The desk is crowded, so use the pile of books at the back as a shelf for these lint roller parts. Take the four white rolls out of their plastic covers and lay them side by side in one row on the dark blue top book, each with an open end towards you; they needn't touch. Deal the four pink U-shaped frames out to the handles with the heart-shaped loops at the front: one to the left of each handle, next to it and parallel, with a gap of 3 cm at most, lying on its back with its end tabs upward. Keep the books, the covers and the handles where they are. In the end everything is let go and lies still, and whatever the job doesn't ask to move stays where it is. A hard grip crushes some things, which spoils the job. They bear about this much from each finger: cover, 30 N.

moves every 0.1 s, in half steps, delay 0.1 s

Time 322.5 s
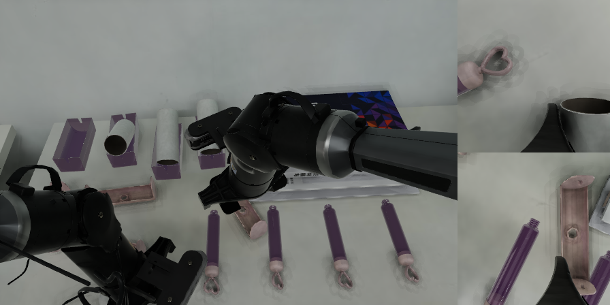C549 R500628334492593535590491544048 L470643297524596488456500410050

L495456497
L493448504
L491450505
L493464504
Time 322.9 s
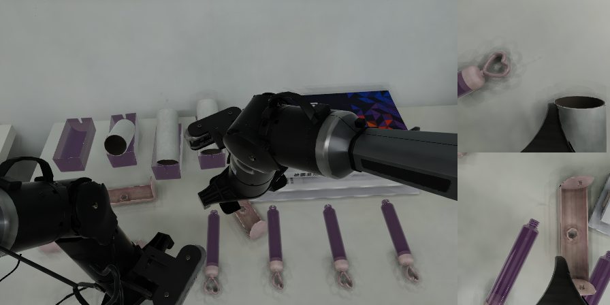C549 R500628334492593536590491543048 L471637296524596486455498411050

L493468504
L493470504
L491470505
L491472505
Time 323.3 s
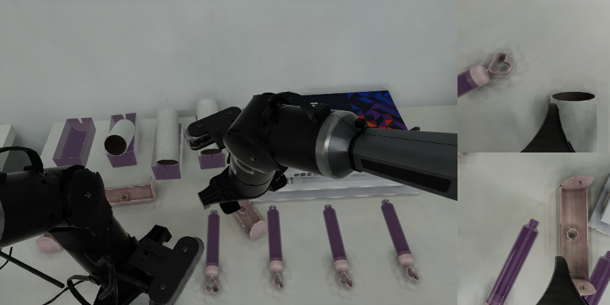C549 R500628334492593536590491543048 L470633296524596486454498411050

L491472505
L491472505
L493474504
L493480504
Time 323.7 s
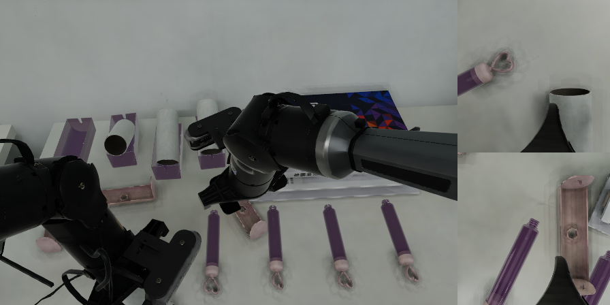C549 R501628334492593536590491543048 L470630296524596486454498411050

L493486504
L494490505
L494490505
L494490505
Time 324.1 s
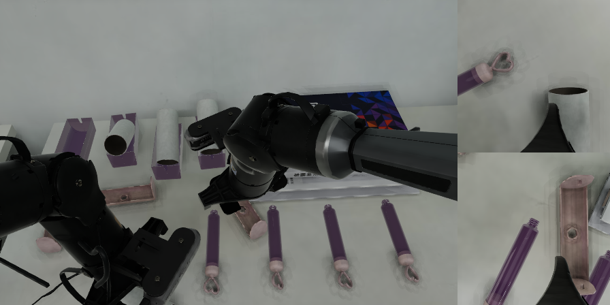C549 R501628334492593536590491543048 L470629296524596486454498411050

L494490505
L495494504
L497496503
hold
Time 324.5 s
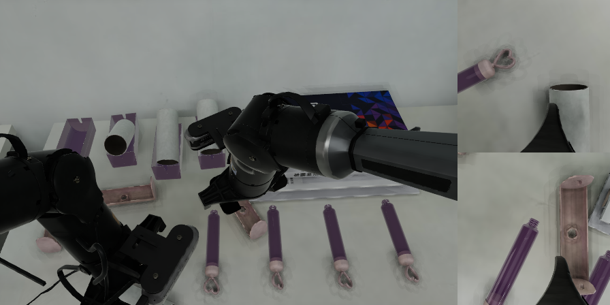C549 R501628334492593536590491543048 L469628297523596486455498411050

hold
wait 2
R498522510501500502500
R496542520503498503500
R497564524
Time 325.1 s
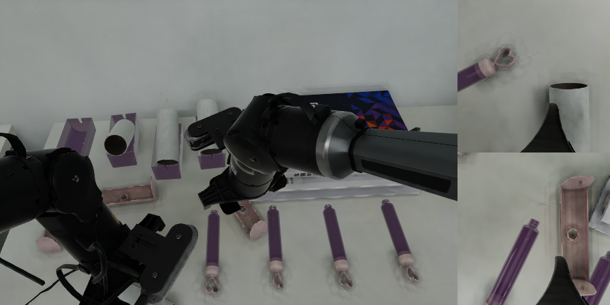C549 R500628334491593536589491544048 L469628297523596486455498411050

R501582526
R504580523
R504572520
R503554516500502500494
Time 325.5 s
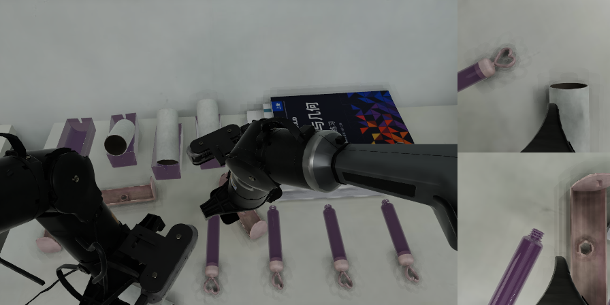C549 R499639337490593536589492545048 L469628297523596486455498411050

R503540513498502501494
R504526510498502501488
R504518507500502500488
R503512503499502498488
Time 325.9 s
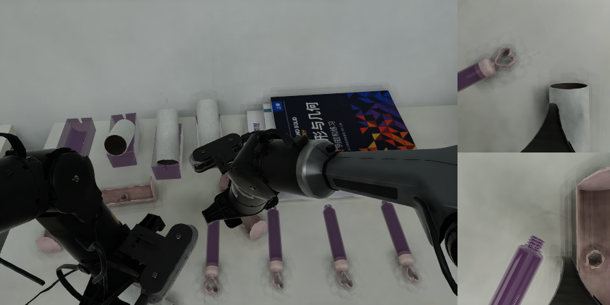C549 R499644339490593537589492545036 L469628297523596486455498411050

R504510502499502498488
R503510500497502497488
R504510499497502497488
R503498497497500497494
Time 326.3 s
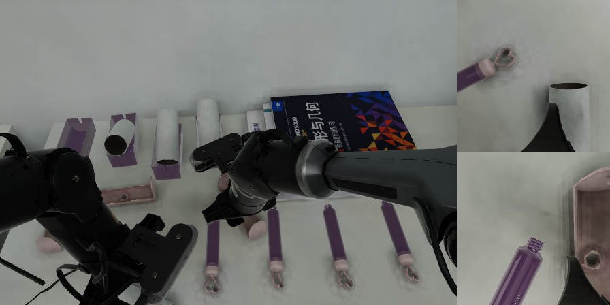C549 R499644339490592537589492544032 L469628297523596486455498411050

R505486493497500497494
R505466490497500497494
R505448490497500497504
R503428492
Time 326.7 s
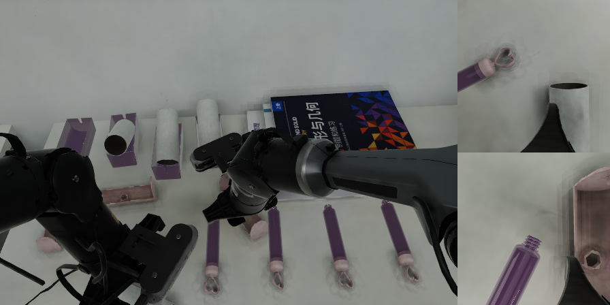C549 R500643338492593536589491544032 L469628297523596486455498411050

R501418492
R498438494
R496462495
R496480495
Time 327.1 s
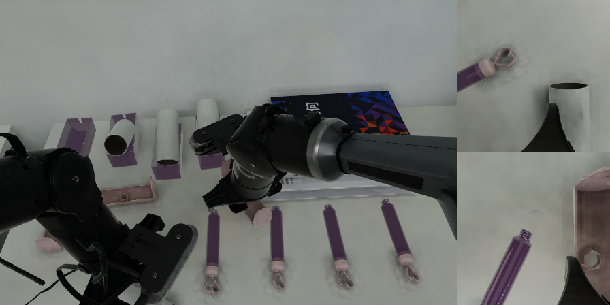C549 R501634338493593536590490543032 L469628297523596486455498411050

R496486495
R496486495
R495486497
R495488497
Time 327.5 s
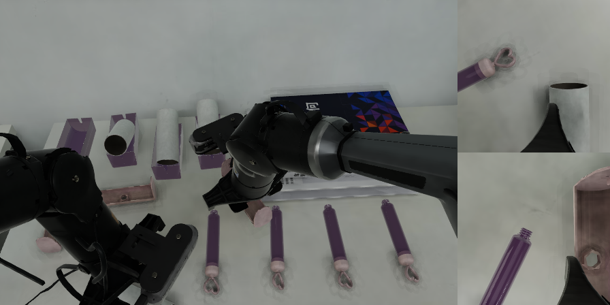C549 R501633338493593535590490544032 L469628297523596486455498411050

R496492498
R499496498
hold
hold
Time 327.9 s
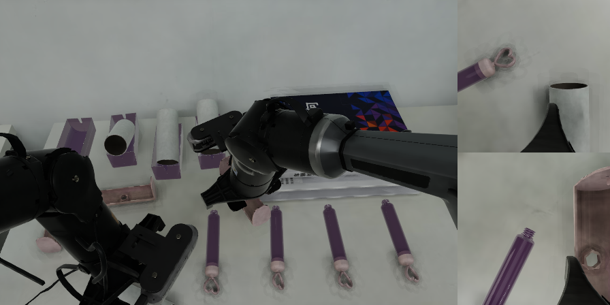C549 R501632337492593535589491544032 L469628297523596486455498411050

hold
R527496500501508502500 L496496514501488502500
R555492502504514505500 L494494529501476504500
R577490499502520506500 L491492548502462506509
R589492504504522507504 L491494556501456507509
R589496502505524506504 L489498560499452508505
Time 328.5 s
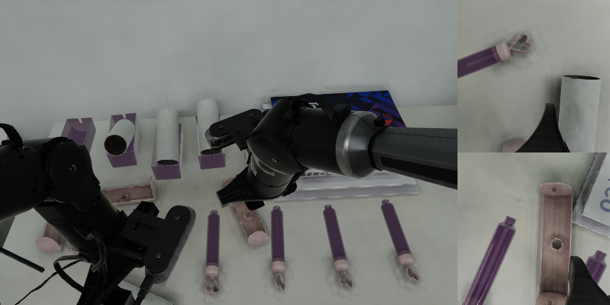C549 R508630336493593536592493538025 L468626302523597491467499406056

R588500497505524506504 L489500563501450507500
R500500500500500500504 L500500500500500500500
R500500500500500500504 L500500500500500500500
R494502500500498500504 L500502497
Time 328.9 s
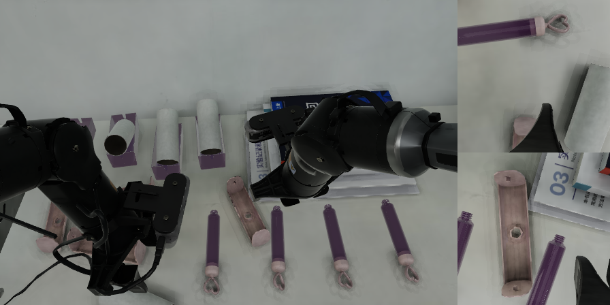C549 R517629336494592538595494530016 L466625308522598495484498401058

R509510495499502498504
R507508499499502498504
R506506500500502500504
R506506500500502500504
